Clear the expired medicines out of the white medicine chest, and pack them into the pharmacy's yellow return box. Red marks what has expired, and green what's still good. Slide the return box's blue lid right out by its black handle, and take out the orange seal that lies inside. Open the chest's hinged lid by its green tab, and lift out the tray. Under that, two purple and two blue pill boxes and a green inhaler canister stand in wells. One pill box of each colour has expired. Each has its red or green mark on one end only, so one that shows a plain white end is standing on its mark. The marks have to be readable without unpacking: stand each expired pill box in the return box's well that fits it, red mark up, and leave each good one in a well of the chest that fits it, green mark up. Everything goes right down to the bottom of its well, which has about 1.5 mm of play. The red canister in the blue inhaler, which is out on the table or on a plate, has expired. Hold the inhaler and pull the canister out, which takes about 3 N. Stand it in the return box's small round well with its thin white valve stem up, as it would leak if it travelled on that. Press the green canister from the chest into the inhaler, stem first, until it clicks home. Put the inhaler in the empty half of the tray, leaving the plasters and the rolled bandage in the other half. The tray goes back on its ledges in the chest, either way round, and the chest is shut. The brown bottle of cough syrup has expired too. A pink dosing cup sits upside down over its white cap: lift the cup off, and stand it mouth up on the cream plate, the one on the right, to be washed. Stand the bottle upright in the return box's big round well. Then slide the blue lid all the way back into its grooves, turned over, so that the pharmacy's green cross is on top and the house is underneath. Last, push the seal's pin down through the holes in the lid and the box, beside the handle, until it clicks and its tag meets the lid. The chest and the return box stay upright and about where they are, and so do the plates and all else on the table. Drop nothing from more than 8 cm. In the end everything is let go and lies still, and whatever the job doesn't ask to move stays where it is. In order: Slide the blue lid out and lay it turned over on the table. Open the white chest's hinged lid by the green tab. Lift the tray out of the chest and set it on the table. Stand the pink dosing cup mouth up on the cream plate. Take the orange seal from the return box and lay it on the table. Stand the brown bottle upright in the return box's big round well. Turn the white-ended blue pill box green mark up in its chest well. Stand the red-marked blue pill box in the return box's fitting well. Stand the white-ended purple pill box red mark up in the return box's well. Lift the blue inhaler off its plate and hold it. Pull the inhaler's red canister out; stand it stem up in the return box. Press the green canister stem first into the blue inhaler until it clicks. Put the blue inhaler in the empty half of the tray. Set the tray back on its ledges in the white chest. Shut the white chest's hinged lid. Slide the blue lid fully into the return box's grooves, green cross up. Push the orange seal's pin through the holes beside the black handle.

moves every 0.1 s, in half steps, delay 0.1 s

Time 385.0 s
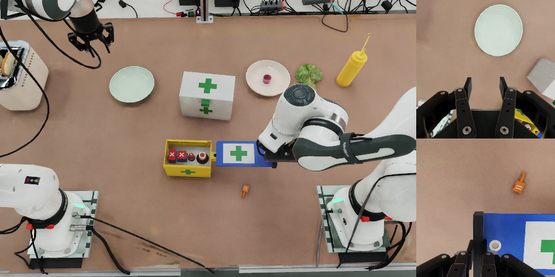C564 R557733352503600500400503502015e643599306 L409687425500600500594500535049e376598311

R502496500
R502496500
R502496500
R502496500
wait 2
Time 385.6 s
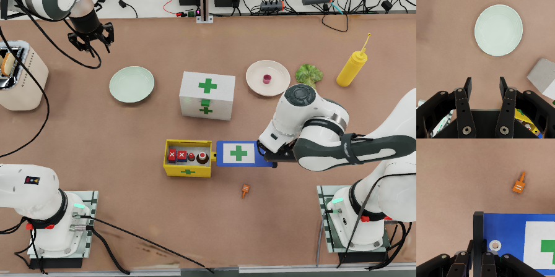C564 R558732352503600500400503503015e643599306 L409687425500600500594500535049e376598311

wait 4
R494506498
R490512496
R488516495
R484520495
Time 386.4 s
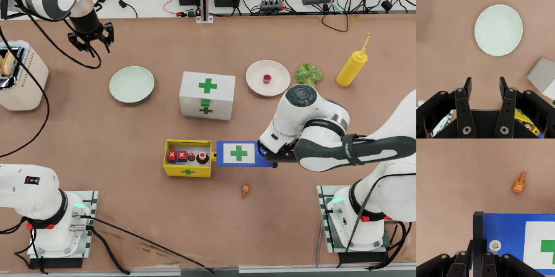C564 R558732352503600501400503502015e644599305 L409687425500600500594500535049e376598311

R482524495498504500490
R480528493
R480528493
R482524493498506498490
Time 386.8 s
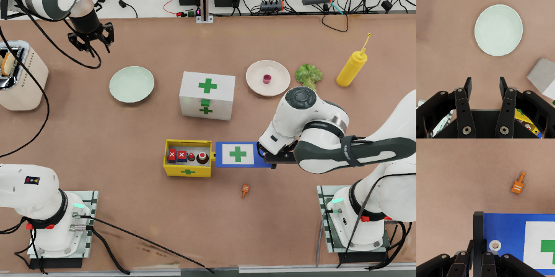C564 R556734352502600501400502501015e642599306 L409687425500600500594500535049e376598311

R484520493498506498490
R486516495498506498490
R486512497
R486512497
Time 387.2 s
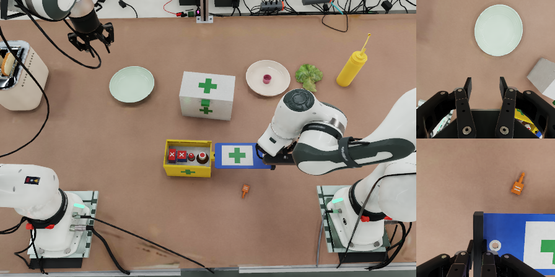C564 R556735351502600501400502502015e641599307 L409687425500600500594500535049e376598311

R486510497
R488508499
R490504500
R492500500
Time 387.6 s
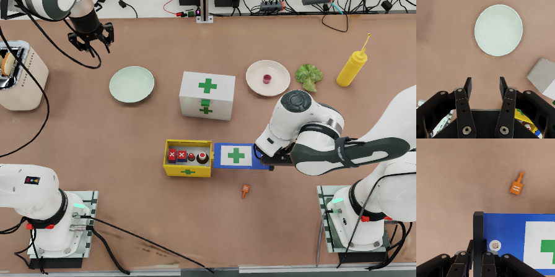C564 R555736351503600501400503504015e639598308 L409687425500600500594500535049e376598311

R496498500
hold
R502498496
R504498496
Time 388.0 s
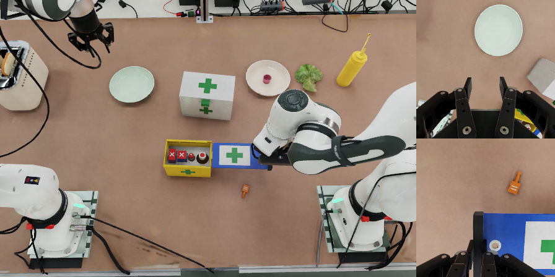C564 R554736351503600500400503504015e637598309 L409687425500600500594500535049e376598311

R504498496
R504498496
R504498496
R504498496
R504498498
R504498498
R504498498
R504498498
R498498500
R494498500
R488496501
R484496501
R484496503
R484498503
R486498503
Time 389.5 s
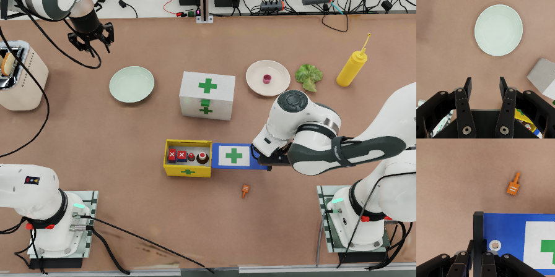C564 R553736351503600500400503504015e637598309 L409687425500600500594500535049e376598311

R488500503
R488500503
R488500503
R490500504
R492502502
R496504500
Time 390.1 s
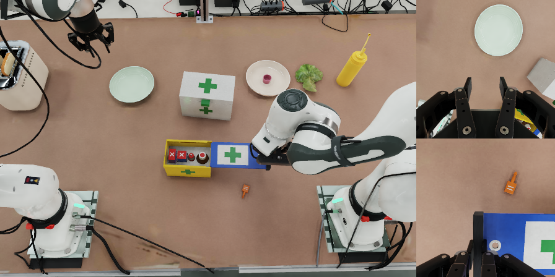C564 R552735351502600501400502504015e637598309 L409687425500600500594500535049e376598311

R498506500
R500504500
hold
hold
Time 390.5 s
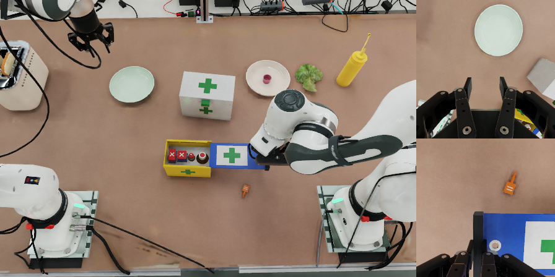C564 R552736351503600500400503504015e636598310 L409687425500600500594500535049e376598311

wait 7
R496498502
R490498502
R484498503
R482500503
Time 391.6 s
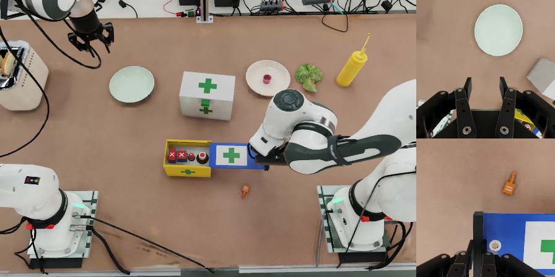C564 R551736351503600500400503504014e635598310 L409687425500600500594500535049e376598311

R486502503
R490506502
R494508502
R496508502
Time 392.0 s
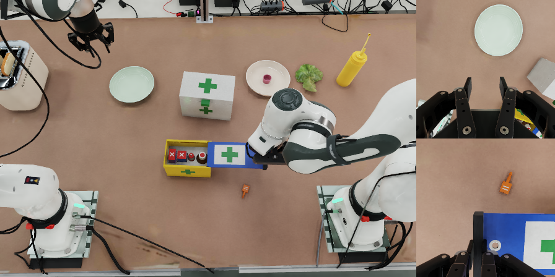C564 R550735351503600500400502504014e635598310 L409687425500600500594500535049e376598311

R496508502
R496506502
R496506502
R496504502
R498502502
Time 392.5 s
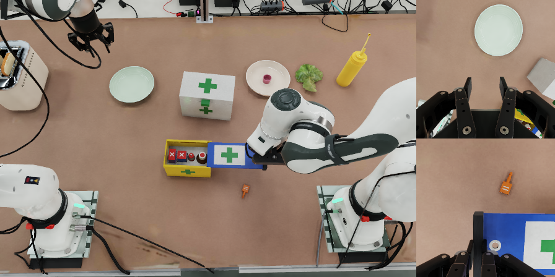C564 R549736351503600500400503504014e634598311 L409687425500600500594500535049e376598311

hold
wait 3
R494500502
R488500501
R482500501
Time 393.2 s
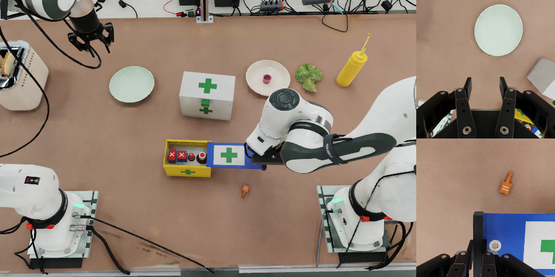C564 R549736351503600500400503504014e633598311 L409687425500600500594500535049e376598311

R480502501500500502490
R486504501
R490504502
R492504502
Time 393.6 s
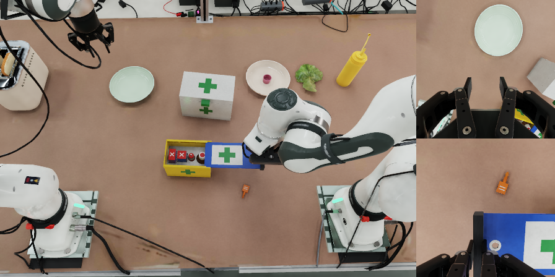C564 R547736351503600500400503504014e632598312 L409687425500600500594500535049e376598311

R494502502
R494502502
R496502500
R496502500
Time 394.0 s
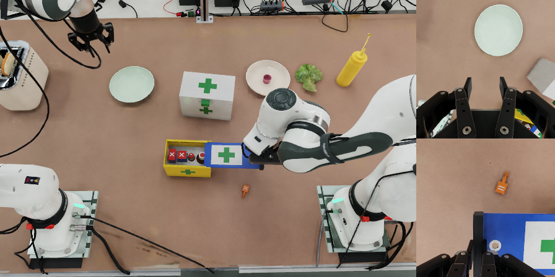C564 R547736352503600500400503504014e631598312 L409687425500600500594500535049e376598311

hold
hold
hold
hold
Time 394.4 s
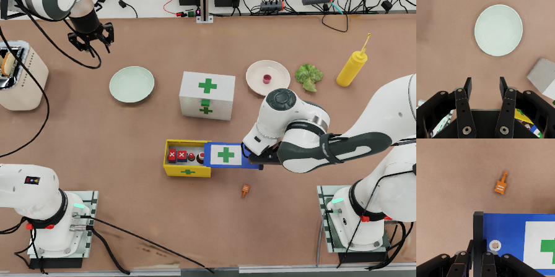C564 R546736352502600500400502504014e631598312 L409687425500600500594500535049e376598311

hold
R494502500
R486506499500500502490
R478508499500500504490
R474510499
R472510497500500506490
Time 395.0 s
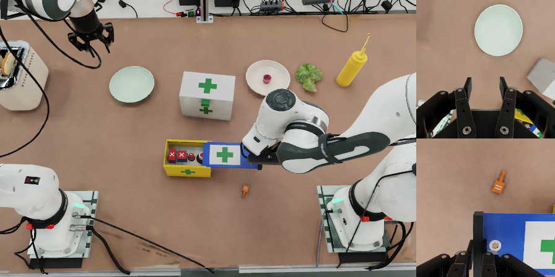C564 R545737352501600500400501504014e629598313 L409687425500600500594500535049e376598311

R470510497
R478508495498500504540
R486504495498500502540
R492502494498500502540
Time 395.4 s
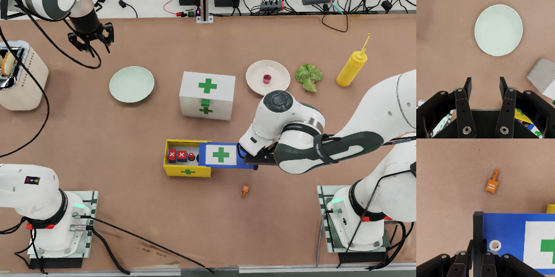C564 R541738352499600501400499503026e627598314 L409687425500600500594500535049e376598311

R496500492498502500540
R498502492498502500540
R498502492498500500533
R498502492498500500520
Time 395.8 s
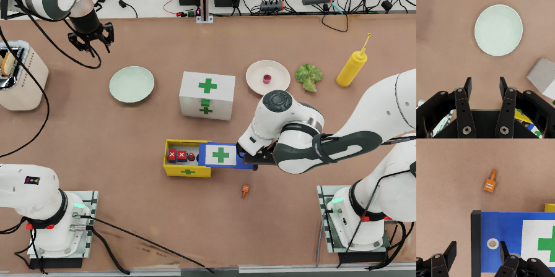C564 R541738352499600501400499503081e627598315 L409687425500600500594500535049e376598311

R500502492498500500507
R488506495498500506500
R478512499499500514500
R470516505499498520500
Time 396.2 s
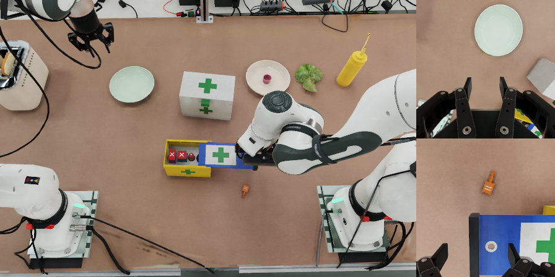C564 R539738351496600500400496505084e626598315 L409687425500600500594500535049e376598311

R470522507501496522500
R476520507501496518500
R480516505501496512500
R478510505502496506500
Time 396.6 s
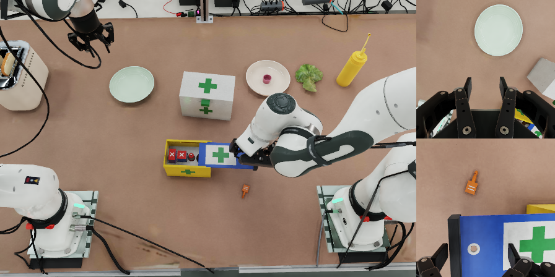C564 R533741352486599500401486505084e623598317 L409687425500600500594500535049e376598311

R472504505
R458500506
R442498507
R432500507
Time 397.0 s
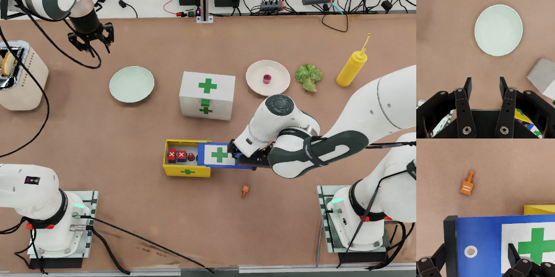C564 R530741352485599500401485504085e620599318 L409687425500600500594500535049e376598311

R432504507
R434504507
R434504509
R430502509
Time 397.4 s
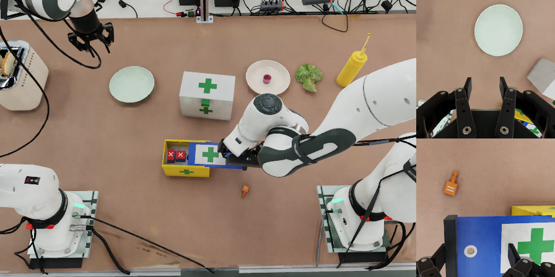C564 R520741352484599500401484504085e613600321 L409687425500600500594500535049e376598311

R428502509
R432502509
R442502509
R456502508
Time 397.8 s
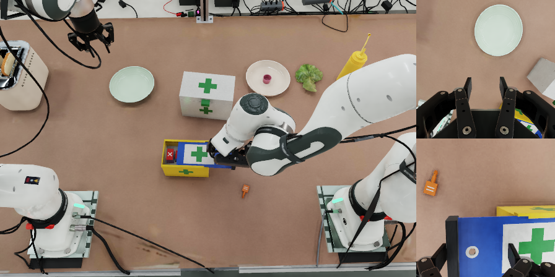C564 R510741352483599500402483504084e608602324 L409687425500600500594500535049e376598311

R468502509
R476500507
R484498507
R488496507
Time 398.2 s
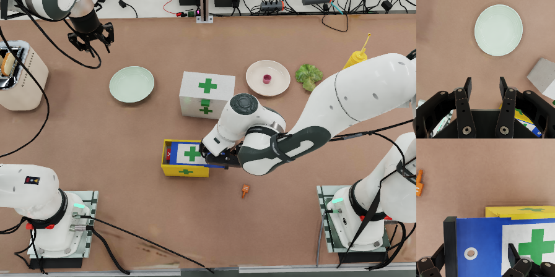C564 R506742352483599499402483504084e604604326 L409687425500600500594500535049e376598311

R488496507
R492496508
R490496508
R488498507
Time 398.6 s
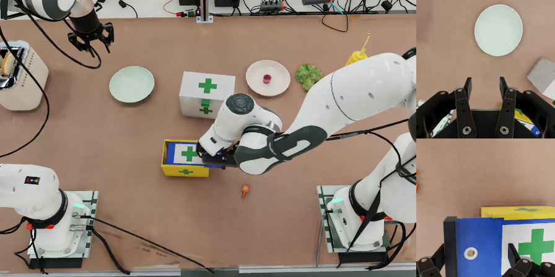C564 R504742352483599499402483504084e603604326 L409687425500600500594500535049e376598311

R490498508
R494498508
R500498508
R504496506
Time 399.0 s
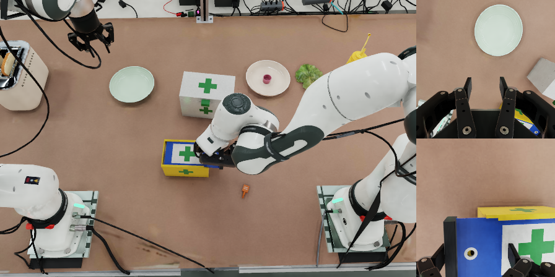C564 R502742352483599499402483504084e602605327 L409687425500600500594500535049e376598311

R504496506
R504496506
R504496506
R504498504
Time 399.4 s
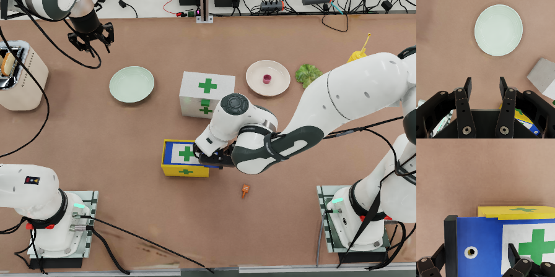C564 R502742353485599500401485503084e601605327 L409687425500600500594500535049e376598311

R504498504
R504498504
R504498504
R502498502
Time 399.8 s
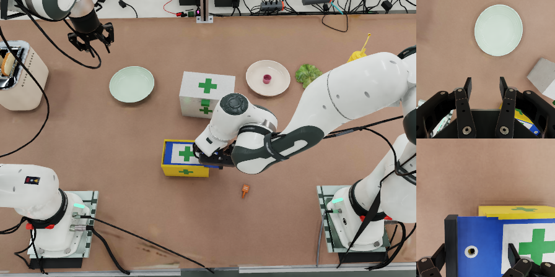C564 R502742353485599501401485503084e601605327 L409687425500600500594500535049e376598311

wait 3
R498498500
R492498500
R488498499
R486500499
R484502499
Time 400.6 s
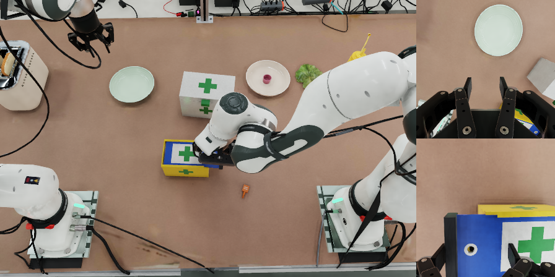C564 R502741354485599501401485503084e601605327 L409687425500600500594500535049e376598311

R480504497
R482506497
R484508495
R488508495
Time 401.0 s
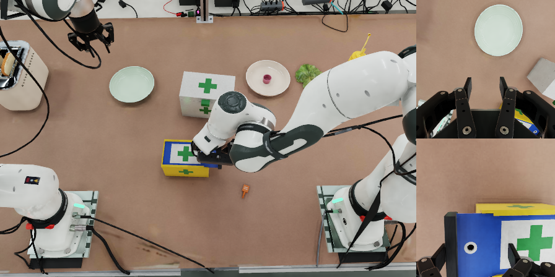C564 R501740354485599501401485503084e601605327 L409687425500600500594500535049e376598311

R488508495
R488508495
R488508495
R488508495
R488508495
R488506495
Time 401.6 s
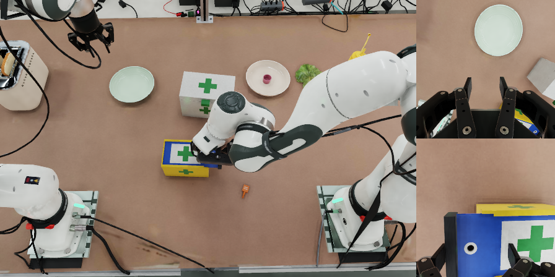C564 R501741354486599501401486503085e601605327 L409687425500600500594500535049e376598311

R488504495
R490502498
R490500498
R494498500
